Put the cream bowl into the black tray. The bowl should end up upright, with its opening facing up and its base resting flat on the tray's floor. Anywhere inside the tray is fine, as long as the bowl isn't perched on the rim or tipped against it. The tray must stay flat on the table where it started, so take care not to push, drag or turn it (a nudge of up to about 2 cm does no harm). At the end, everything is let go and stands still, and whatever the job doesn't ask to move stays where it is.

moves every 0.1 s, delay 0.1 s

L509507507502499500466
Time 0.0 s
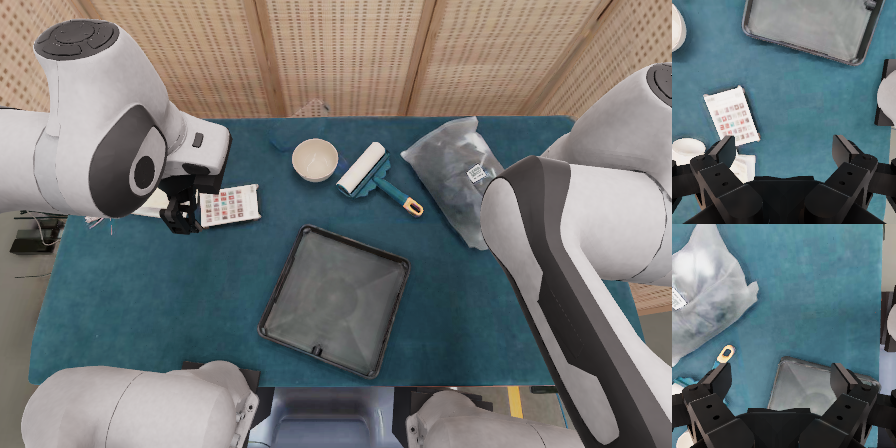C569 R567641302499600502489502401085e553558183 L440644314499600497492496400085e430557199

L517513515504499500466
L527521522505498500470
L534529525504498499479
L538533526503497499488
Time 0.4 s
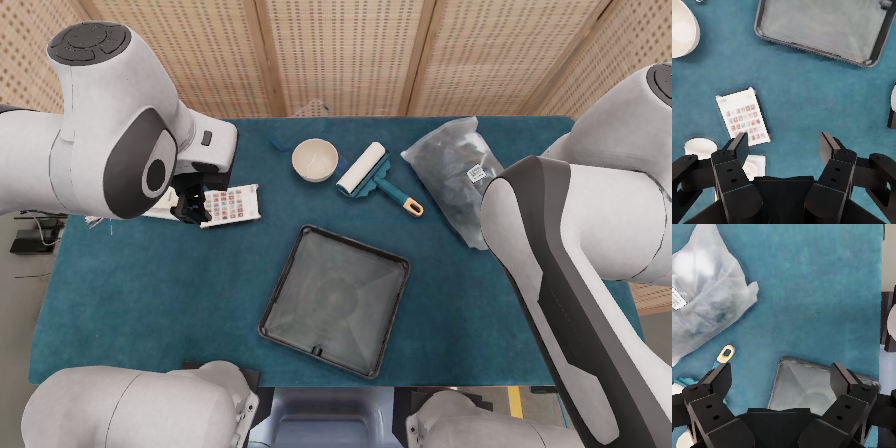C569 R567641302499600502489502401085e553558183 L444646320499600503492503400054e430556202

L538535527502497499500
L538535528502497498500
L538534529503497498500
L529526522501497498500
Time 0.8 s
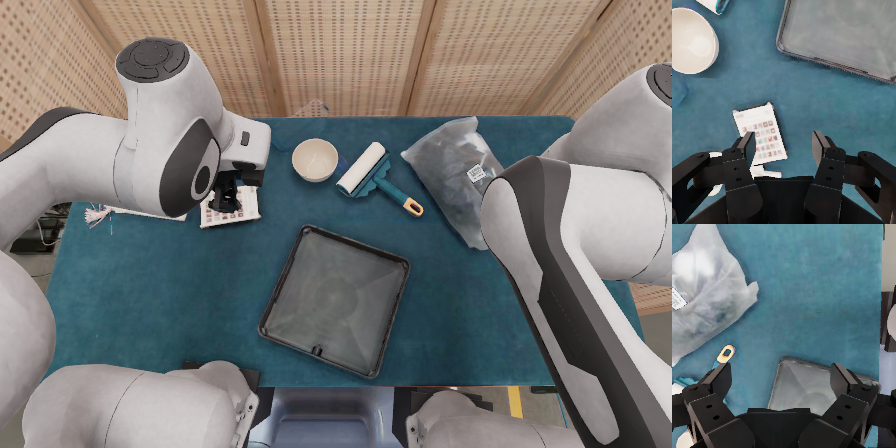C569 R567641302499600502489502401085e553558183 L453654327499600507493507401051e432553211

L530524523501497498500
L532524525502497498500
L536526529504497498500
L530523522502497499500
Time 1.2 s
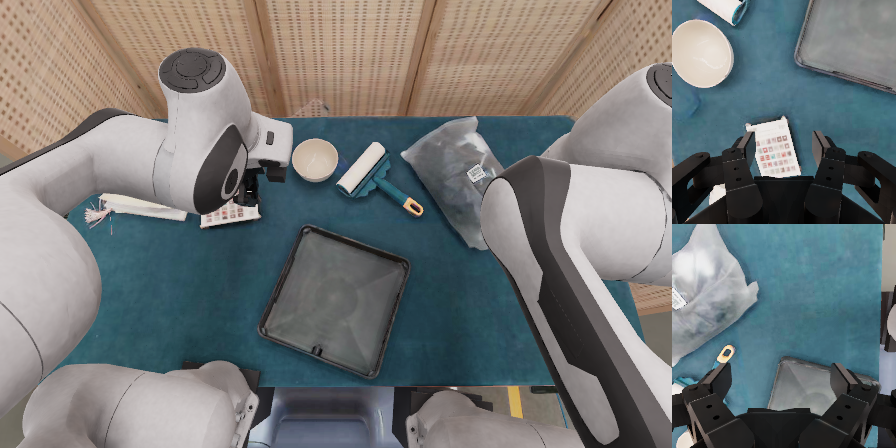C569 R567641302499600502489502401085e553558183 L460660333499599511494511401051e434550220

L530526523502497499500
L531528526502497499500
L533531530503497499500
L525526524502498500500
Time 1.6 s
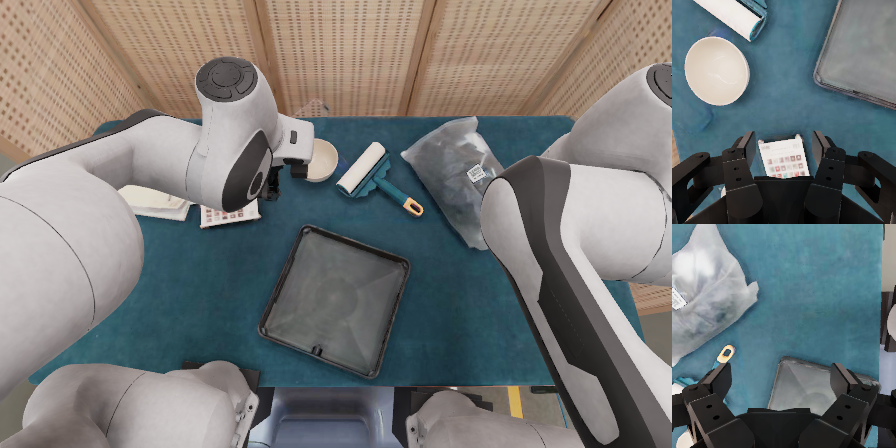C569 R567641302499600502489502401085e553558183 L468665339500599515496515401051e437549230

L524530525502498500500
L524532527503498500500
L526536529504497500500
L526540529504497500500
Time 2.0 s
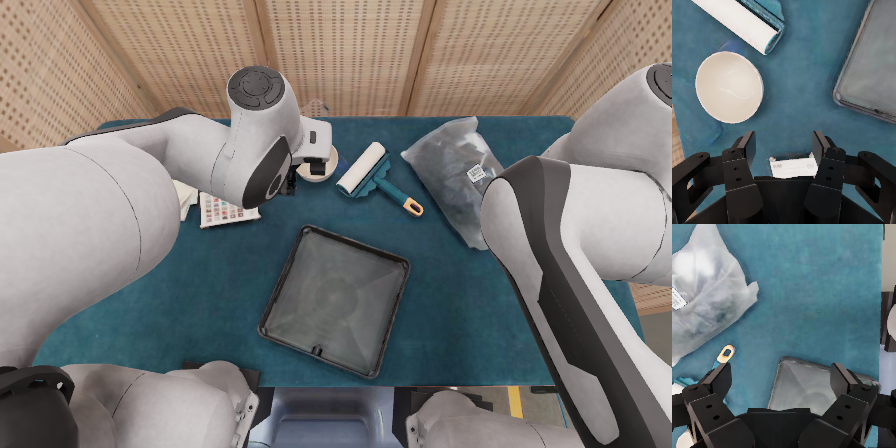C569 R567641302499600502489502401085e553558183 L475672345501598519497519402051e439550241

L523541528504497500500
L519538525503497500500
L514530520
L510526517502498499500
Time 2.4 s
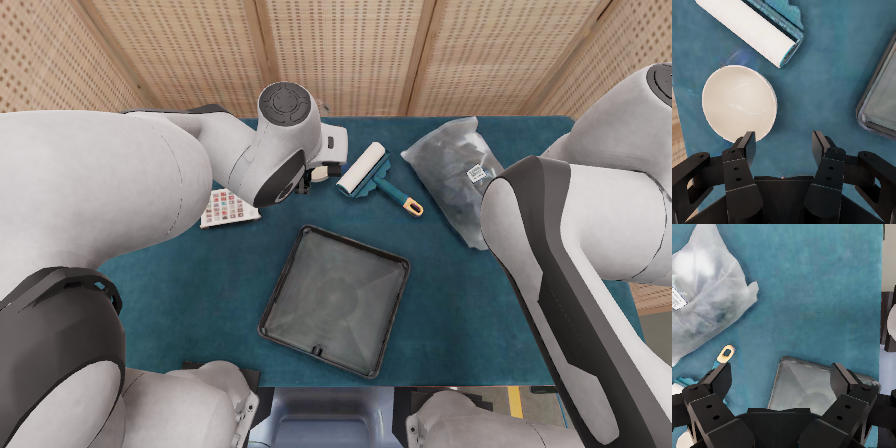C569 R567641302499600502489502401085e553558183 L480681352499597523499523403051e441552254

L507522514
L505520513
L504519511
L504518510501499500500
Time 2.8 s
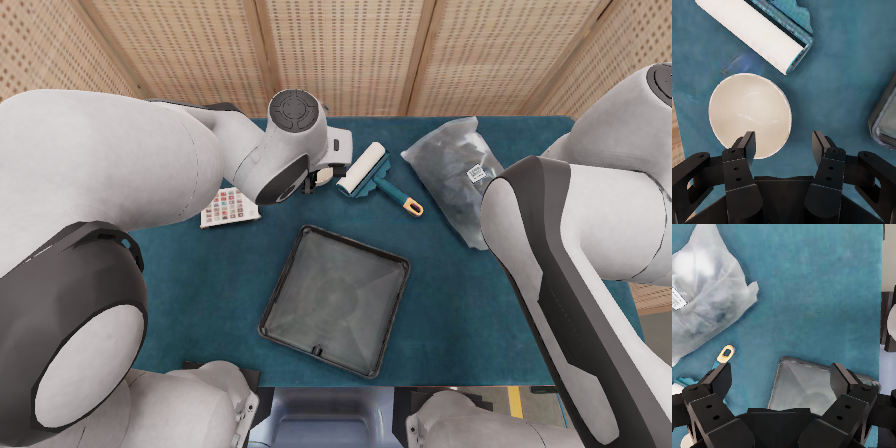C569 R567641302499600502489502401085e553558183 L482686354500597525500525403051e442554260

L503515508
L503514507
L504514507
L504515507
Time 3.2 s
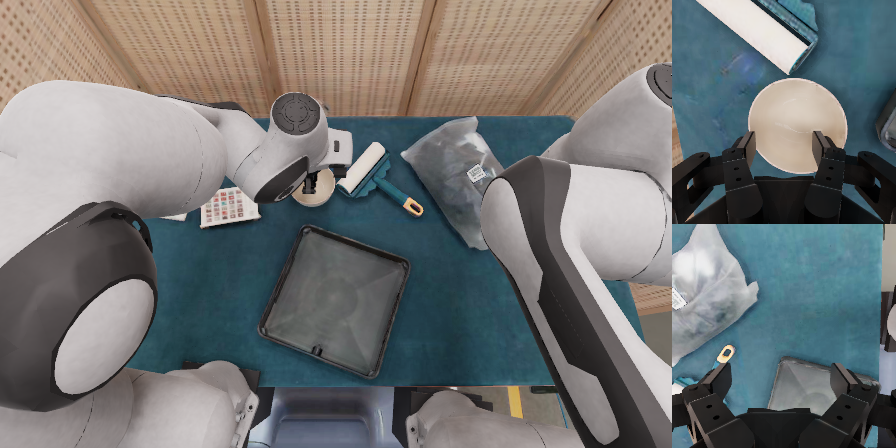C569 R567641302499600502489502401085e553558183 L482689356499597525500525403051e442555264

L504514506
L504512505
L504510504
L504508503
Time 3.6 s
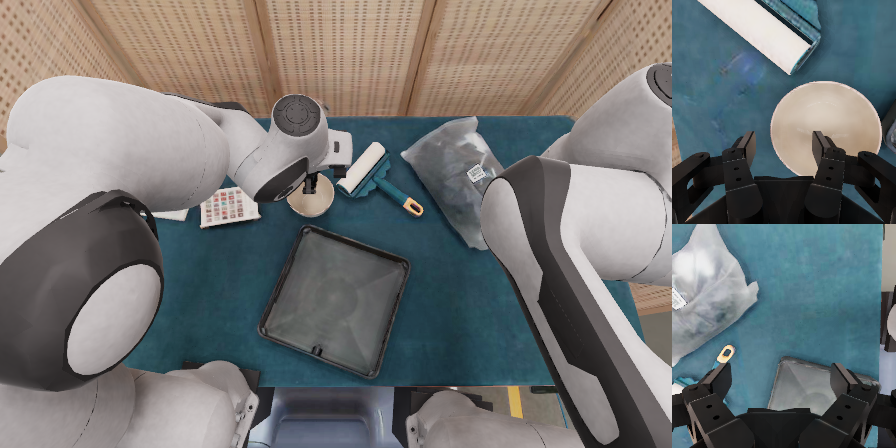C569 R567641302499600502489502401085e553558183 L482691357499597525500525403051e443556266

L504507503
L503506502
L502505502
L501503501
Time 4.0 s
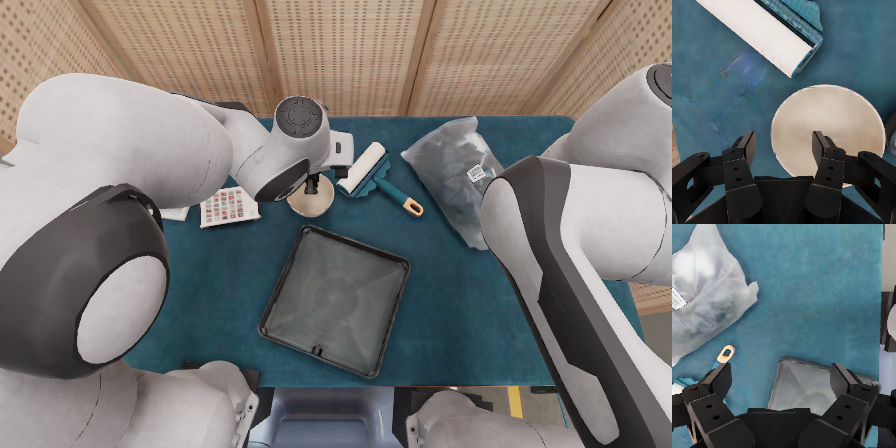C569 R567641302499600502489502401085e553558183 L483692357499597525500525403051e443557267

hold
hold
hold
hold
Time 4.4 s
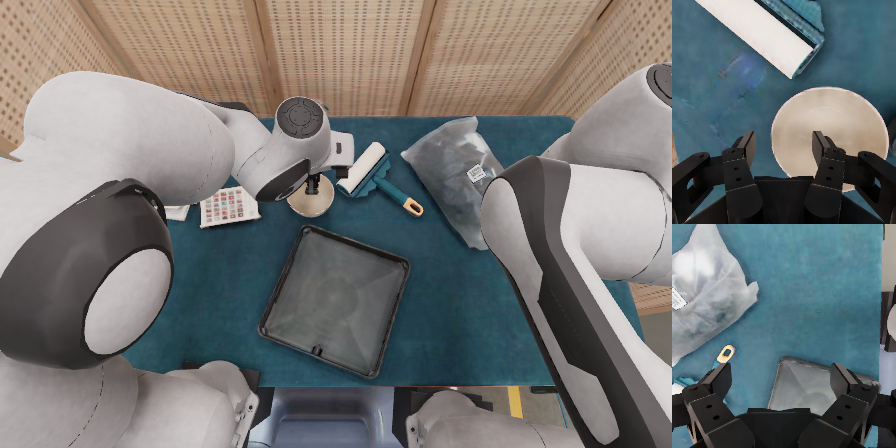C569 R567641302499600502489502401085e553558183 L483693358500597525500525403051e443557268

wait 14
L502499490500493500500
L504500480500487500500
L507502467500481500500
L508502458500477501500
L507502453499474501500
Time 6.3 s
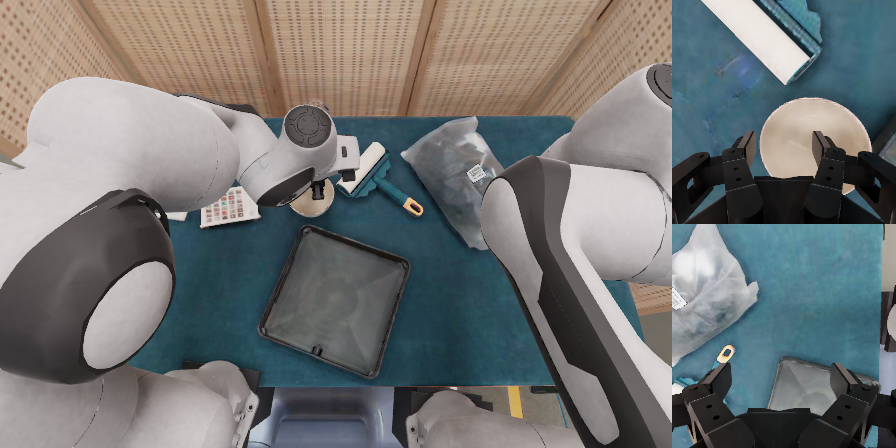C569 R567641302499600502489502401085e553558183 L486694353498597526513526404051e444556266

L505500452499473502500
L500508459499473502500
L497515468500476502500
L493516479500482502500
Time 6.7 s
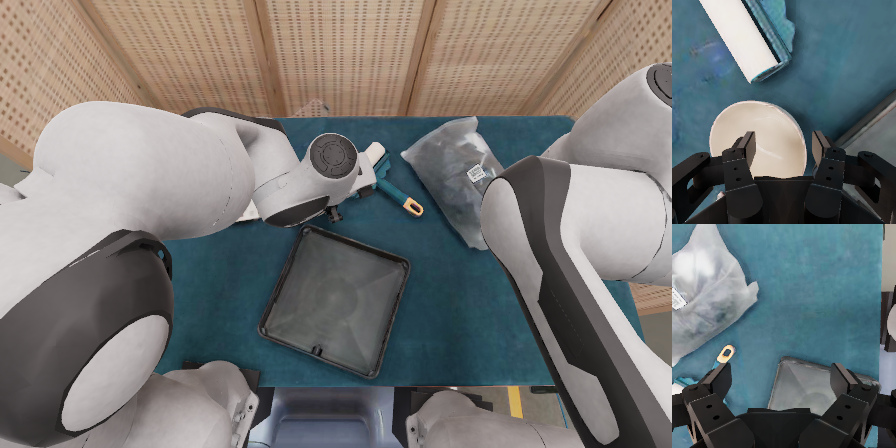C569 R567641302499600502489502401085e553558183 L491695340492597524537526411051e446555261

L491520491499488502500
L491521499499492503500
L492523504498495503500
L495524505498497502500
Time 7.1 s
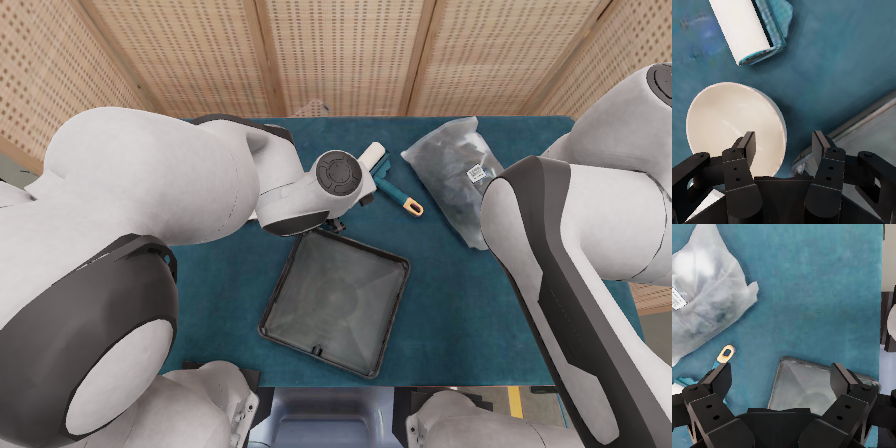C569 R567641302499600502489502401085e553558183 L489699336489596524547527416051e447555262

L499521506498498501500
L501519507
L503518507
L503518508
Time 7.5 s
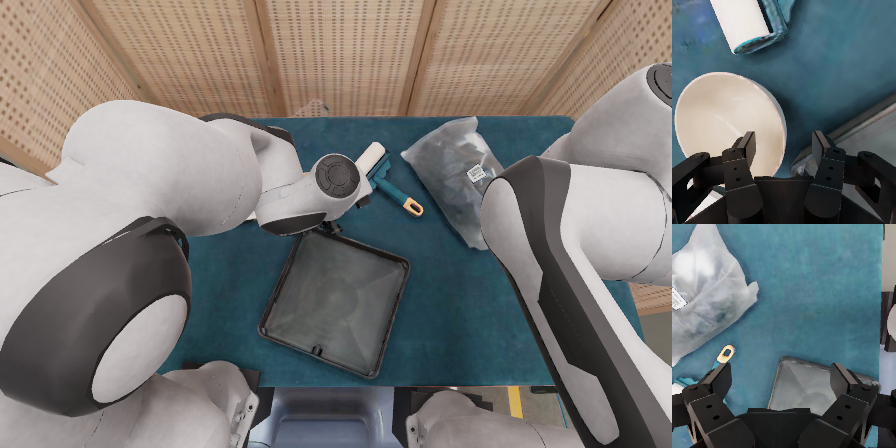C569 R567641302499600502489502401085e553558183 L487703336487596523549526417051e448556265

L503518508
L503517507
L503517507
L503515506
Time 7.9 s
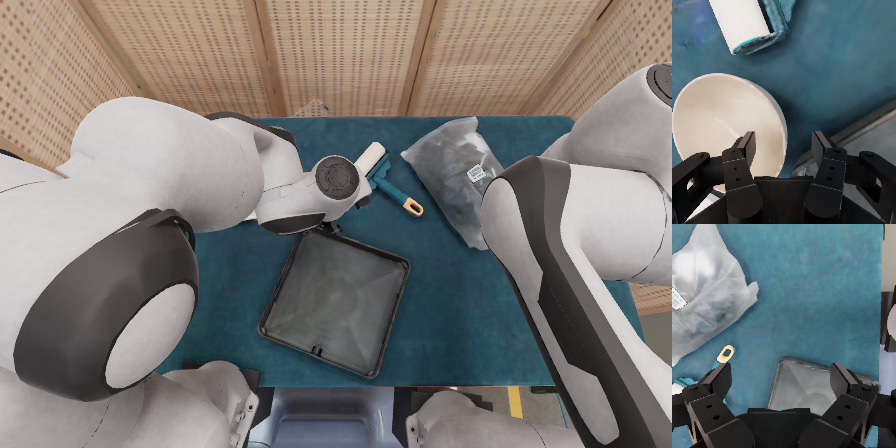C569 R567641302499600502489502401085e553558183 L487704337487596523549527417051e449557266

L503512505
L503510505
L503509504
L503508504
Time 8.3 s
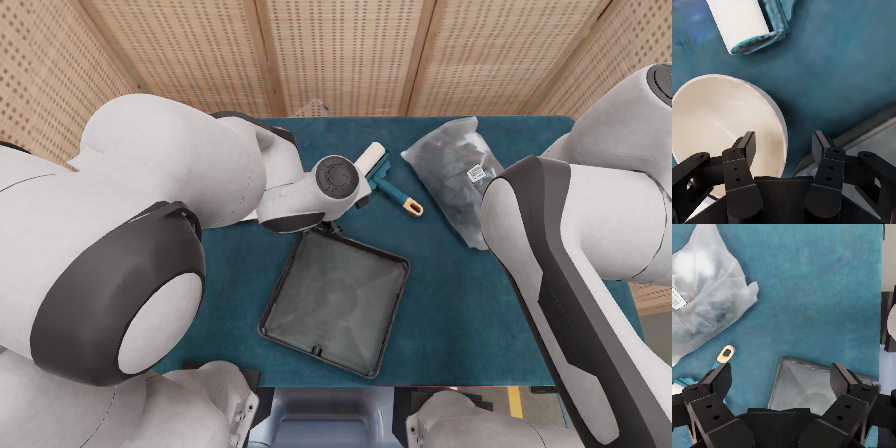C569 R567641302499600502489502401085e553558183 L487706337487597523549526417051e449558268

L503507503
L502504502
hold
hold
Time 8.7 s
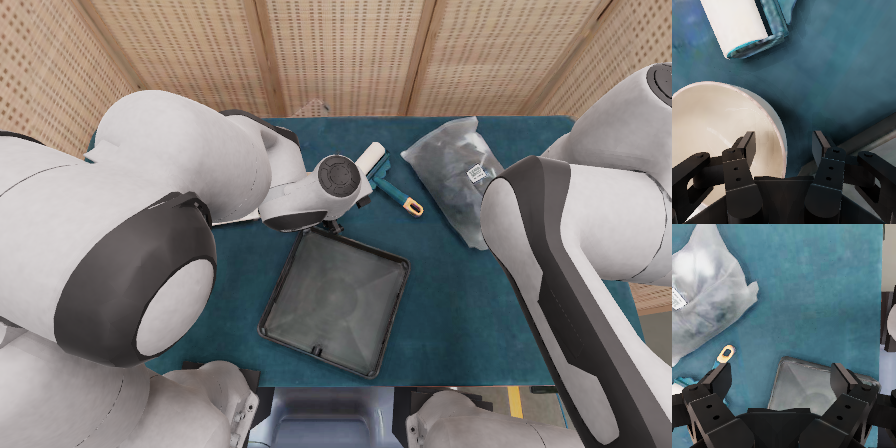C569 R567641302499600502489502401085e553558183 L488708338487597522549525417051e450560271

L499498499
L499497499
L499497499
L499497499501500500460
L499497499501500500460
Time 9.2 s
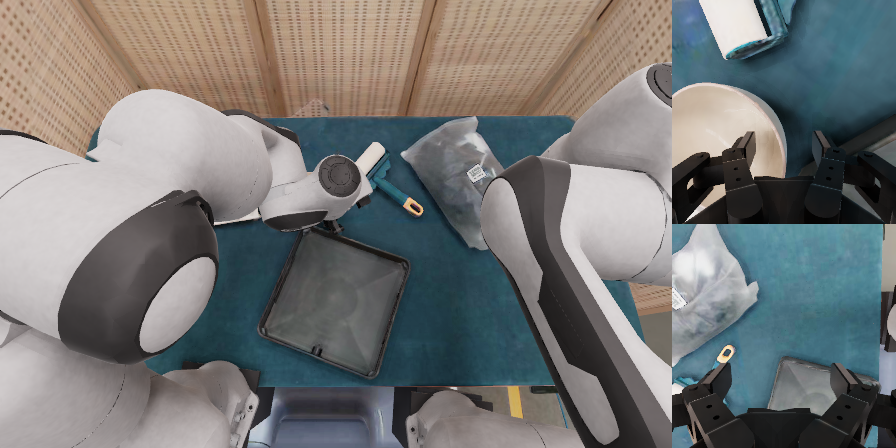C569 R567641302499600502489502401085e553558183 L488708338487597522549525417049e451560271

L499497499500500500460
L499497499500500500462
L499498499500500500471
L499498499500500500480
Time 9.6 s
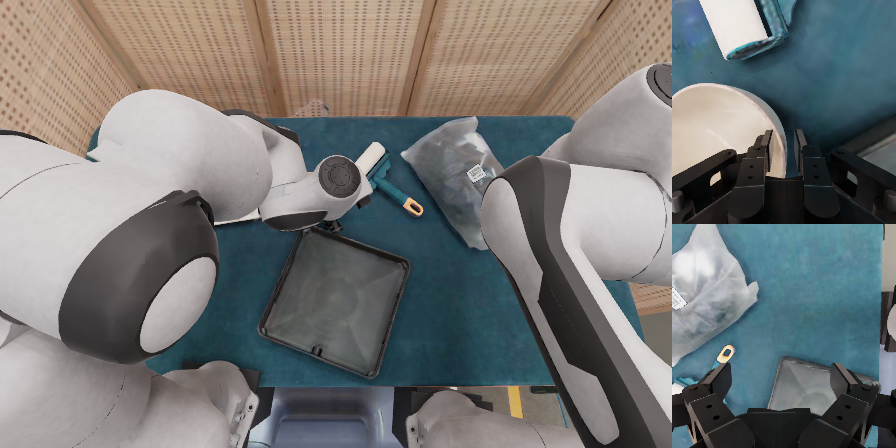C569 R567641302499600502489502401085e553558183 L488708338487597522549526417016e451560271

L499498499500500500489
L499500498500500501494
L498502496499500501494
L499501497499500501494
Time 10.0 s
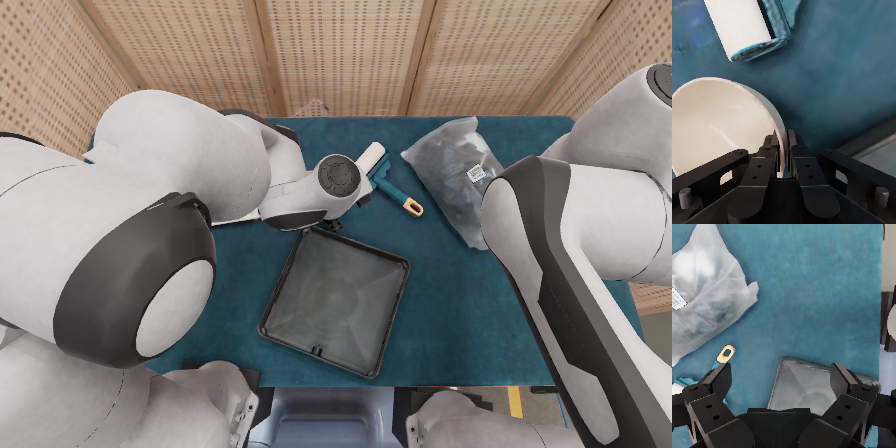C569 R567641302499600502489502401085e553558183 L488707339487597523549526417006e450559270

L499501498
L499501498
L499501498
L499501498
L499493498
L499485498
L499470498
L499456500
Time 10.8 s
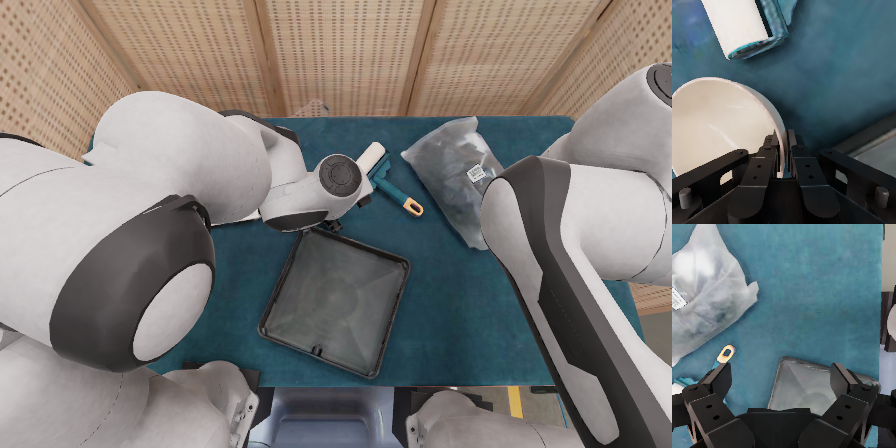C569 R567641302499600502489502401085e553558183 L488707338487597522549525417006e450559269

L498442500
L496434498
L495437494
L495442491
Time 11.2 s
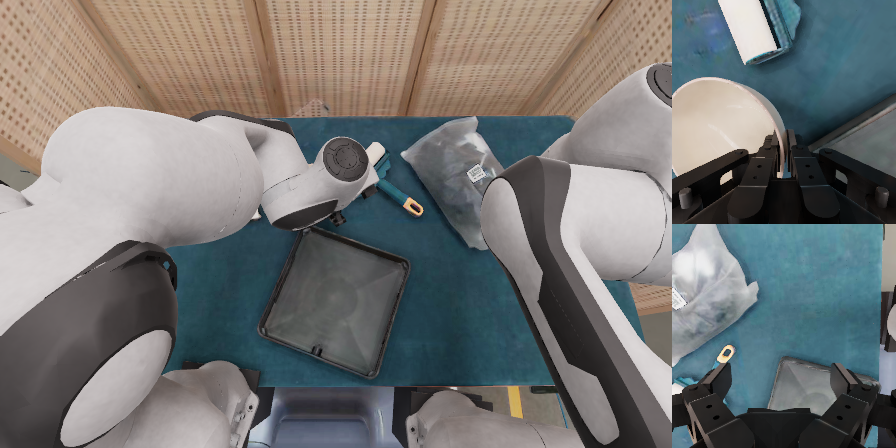C569 R567641302499600502489502401085e553558183 L490694337487597521550525417006e447554259

L495460493
L495476496
L496488499
L497495501
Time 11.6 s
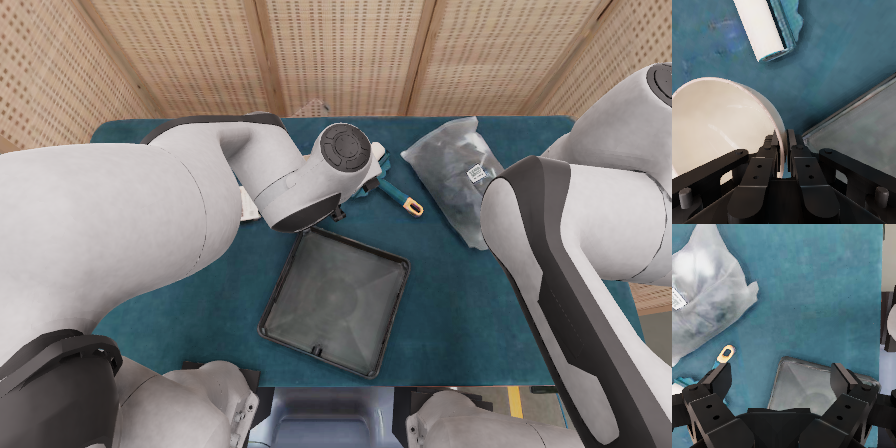C569 R567641302499600502489502401085e553558183 L489682335486597522549526417006e443551248

L498497502
L499496503
L499496503
L499496503
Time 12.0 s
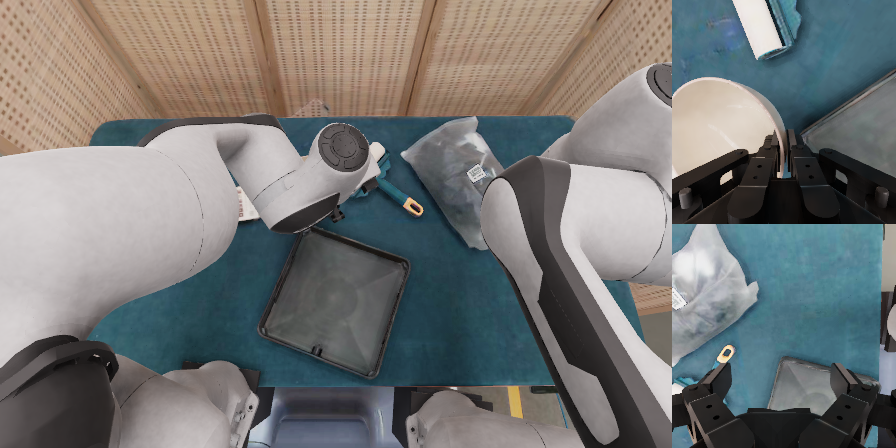C569 R567641302499600502489502401085e553558183 L489682335487597522549525417006e442551247

L500497503
L500498502
hold
hold
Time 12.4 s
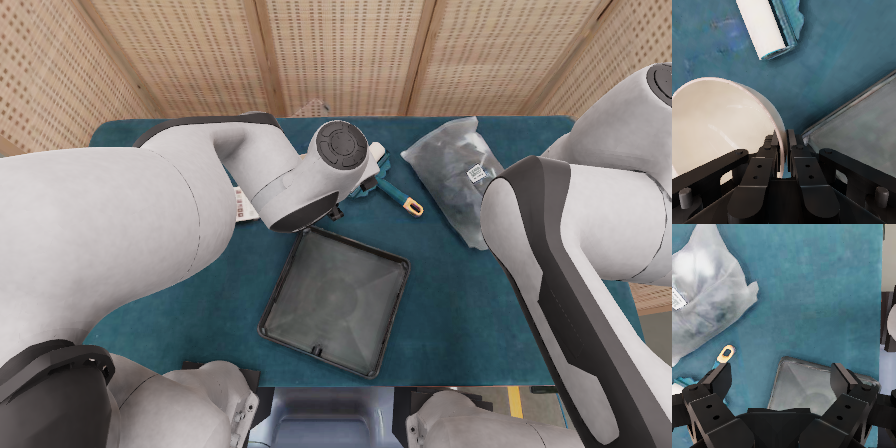C569 R567641302499600502489502401085e553558183 L488681335487597522549526417006e442550246

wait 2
L505497490500497500494
L509494479500494500494
L513492466500491500494
L516490456501489500494
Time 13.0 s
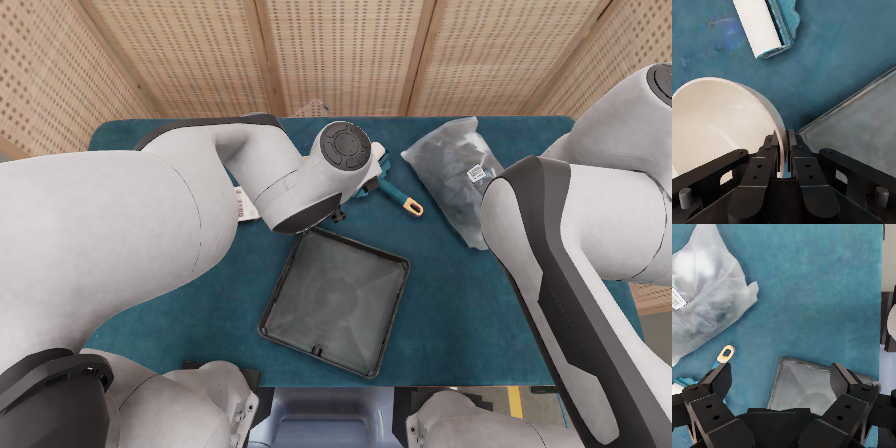C569 R567641302499600502489502401085e553558183 L489681333486597521550525417006e442550245

L515491453502490499494
L514493450502489499494
L512495450502489499494
L511496450502488500494
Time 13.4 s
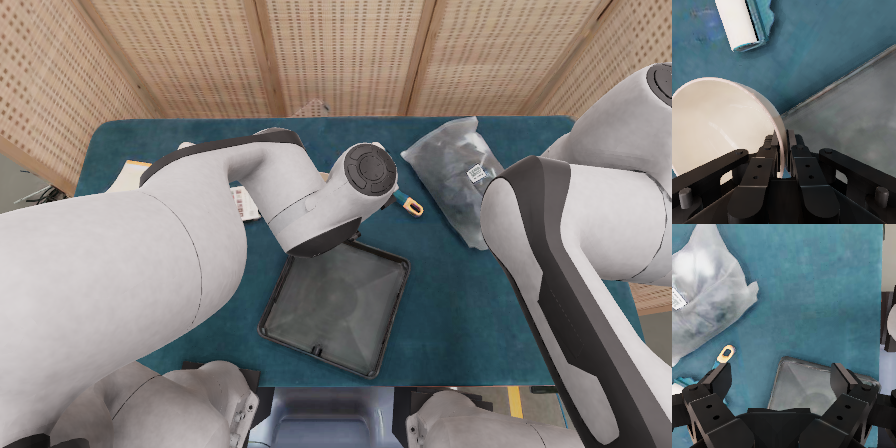C569 R567641302499600502489502401085e553558183 L495678321484597519557525422006e441550238

L511498450502488500494
L512499450502488499494
L512500451502488499494
L512503452502488499494
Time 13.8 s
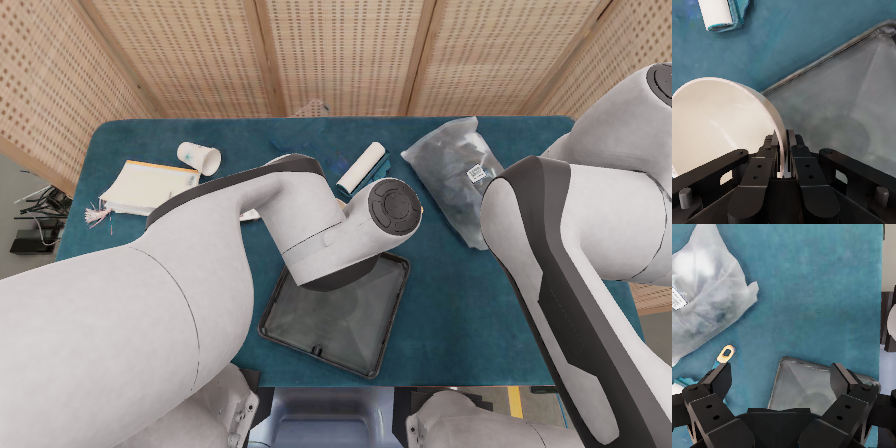C569 R567641302499600502489502401085e553558183 L500678307482597518564525428006e440549231

L512507452502488499494
L511510454502488499494
L510519458502488499494
L509526462502489500494
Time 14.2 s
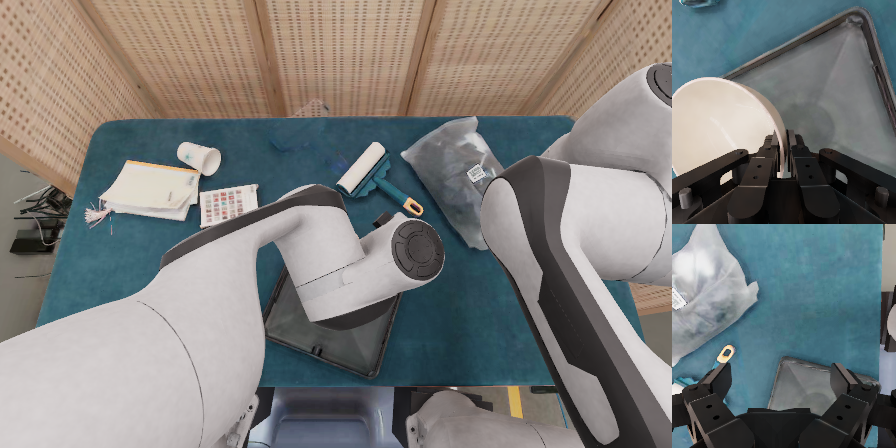C569 R567641302499600502489502401085e553558183 L505680292480597516572526435006e440550227

L509531466501489500494
L509541472500490499494
L510547479500491498494
L509549485500493497494
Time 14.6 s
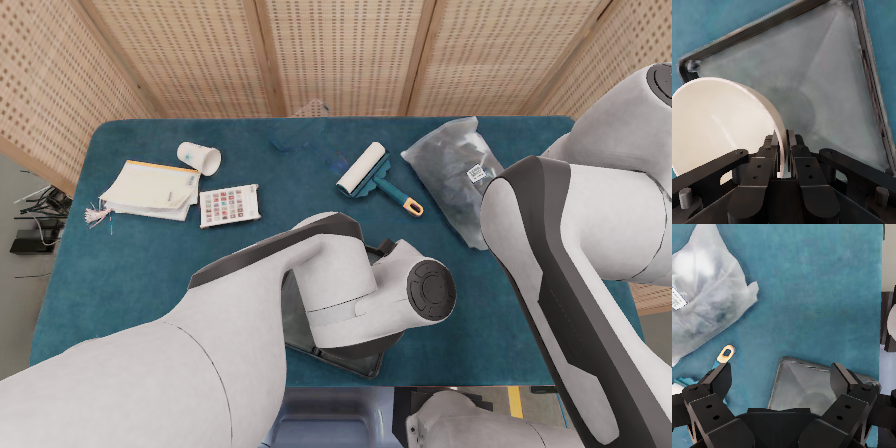C569 R567641302499600502489502401085e553558183 L506686283477596516576528441006e442550228

L508539492500495498494
L507535496500496498494
L507530499500498497494
L509528500501498497494
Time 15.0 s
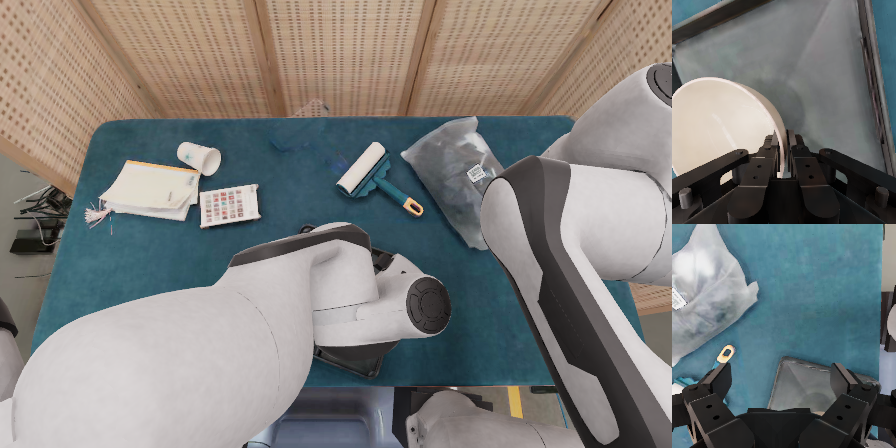C569 R567641302499600502489502401085e553558183 L506696280476596515578528444006e448550236

L509526500500499497494
L509523499500499497494
L510521499500499497494
L509519499500499497494
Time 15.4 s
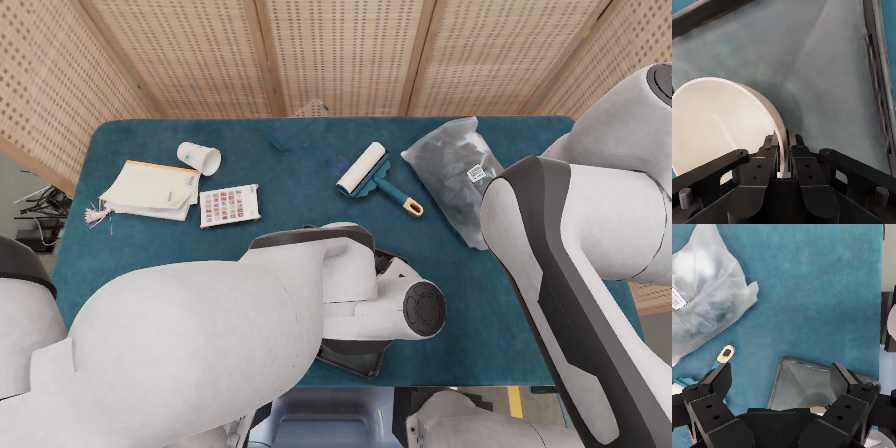C569 R567641302499600502489502401085e553558183 L506701280476596515578528444006e451551242

L509519499500499497494
L509519500500498497494
L508518500499498496494
L508516500499498496494
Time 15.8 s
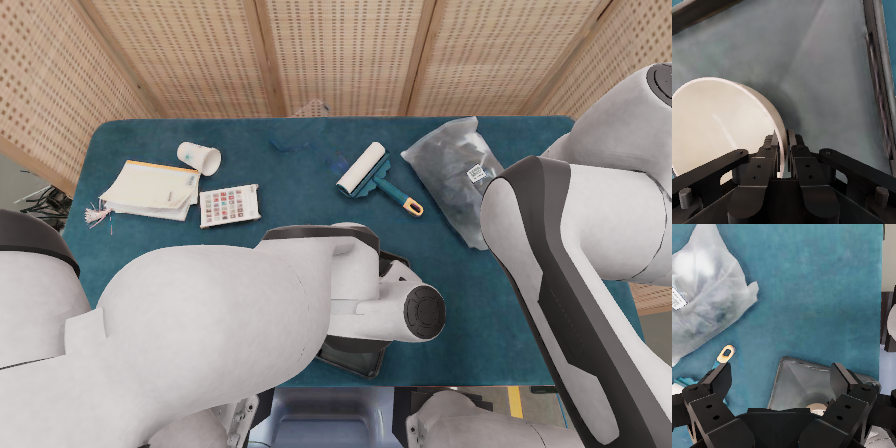C569 R567641302499600502489502401085e553558183 L507703280476596516578529444006e453552246

L507513500499499496494
L507511500500499497494
L507509500500499497494
L507509500500499497494
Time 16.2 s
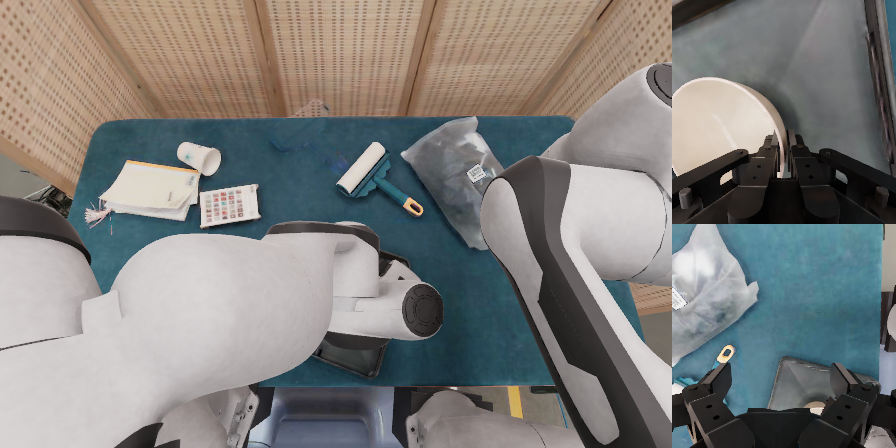C569 R567641302499600502489502401085e553558183 L507705280476596515578528445006e454553248

L507509499500499497494
L506508499
L504506498
L503504499
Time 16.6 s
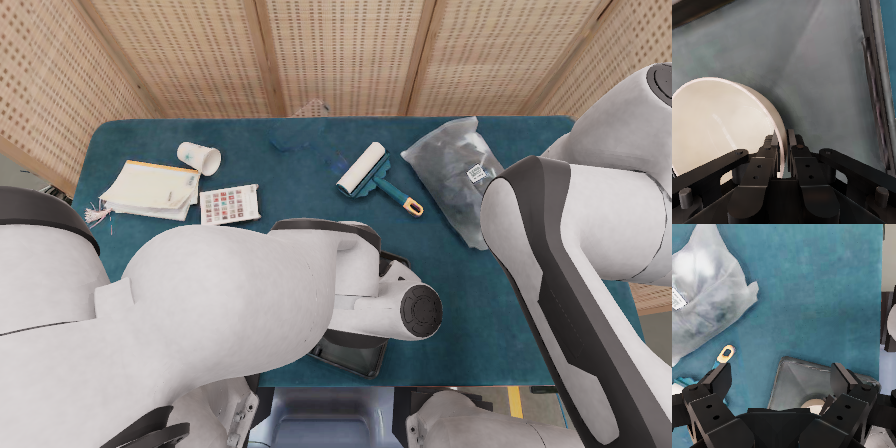C569 R567641302499600502489502401085e553558183 L508706281478596515579527445006e455553249

hold
hold
L500500499500501500540
L500499499500501500540
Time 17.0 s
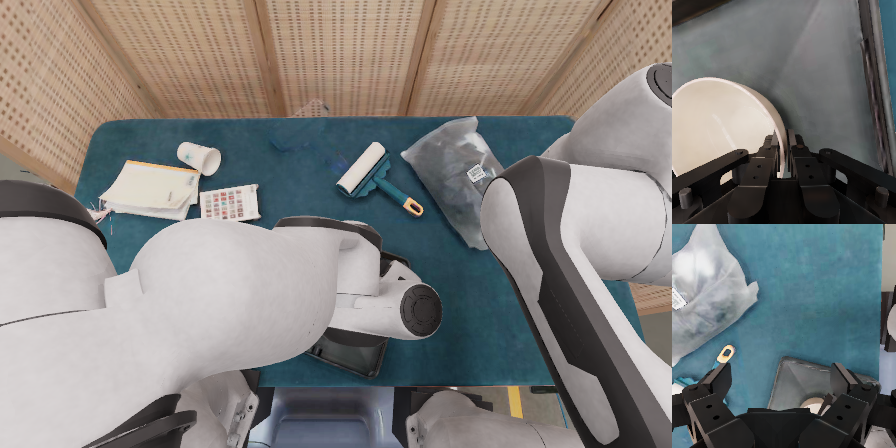C569 R567641302499600502489502401085e553558183 L509707281478597515580526446007e455554251

L500499499500500500540
L500498499500500500534
L501490499500500500526
L502483498500500500517
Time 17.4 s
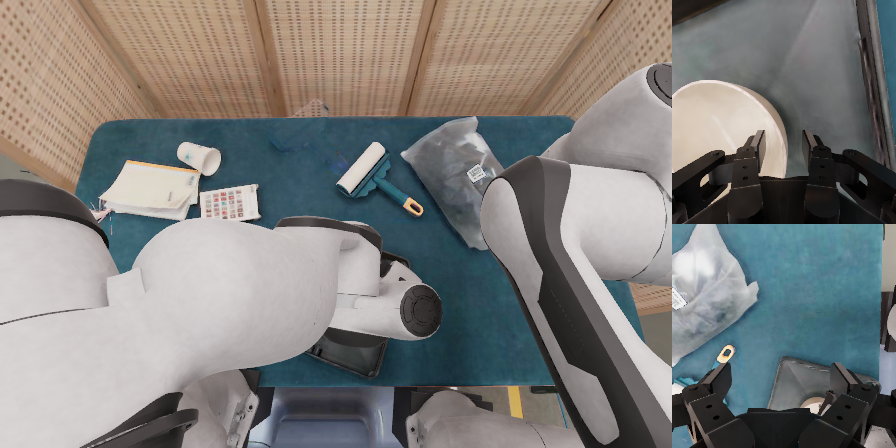C569 R567641302499600502489502401085e553558183 L509707280479597515580526445042e455554250

L504468496500500500509
L504453495
L501439496
L498430496503502502500
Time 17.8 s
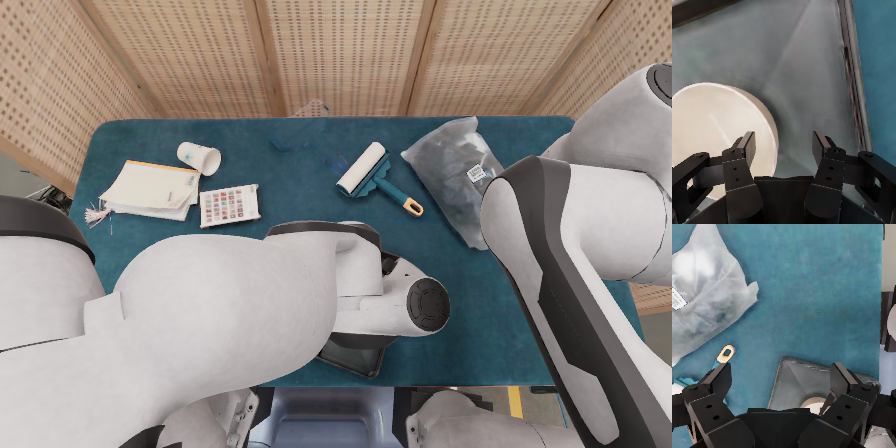C569 R567641302499600502489502401085e553558183 L512702279480597512581523446051e453552245

L494431496503502503500
L491436496503502502500
L489455496
L488473496
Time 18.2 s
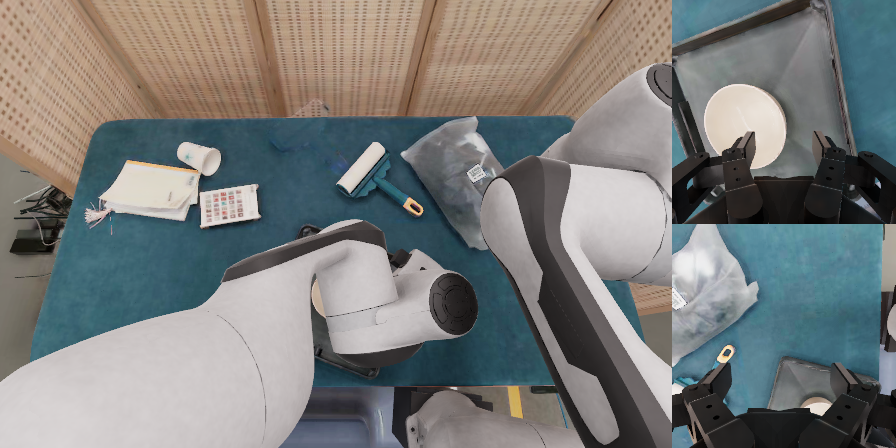C569 R567641302499600502489502401085e553558183 L515685280480597515580525446051e445550231

L487487495
L487494494497500502500
L487497493497500503500
L488497493497500503500
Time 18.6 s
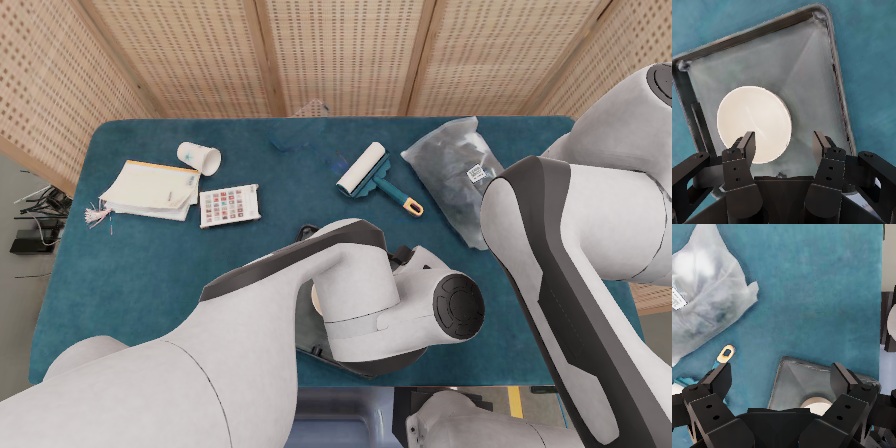C569 R567641302499600502489502401085e553558183 L514681280480597516580526446051e441550226

L490496495
L493496497
L496496498
L498498499
